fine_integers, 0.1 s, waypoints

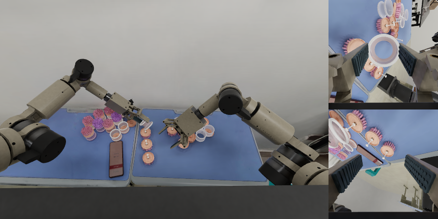R 367 -11 128, -15 63 -77, -67 -63 -39, 68. L 470 89 113, -22 -75 -63, -27 -57 77, 46. Base. Head 0 53. Camera 78 0 721, 60 -1 -80, -1 -100 0
36737,-1080,12821,-23628,8532,5019,6812,46979,8938,11325,22132,-4281,-981,4624,0,0,0,3,9180

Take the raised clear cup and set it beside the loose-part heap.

37181,-1726,13304,-22713,10324,6118,6872,46022,7774,11543,21339,-2849,-1542,3266,-11,-7,2,1,9164
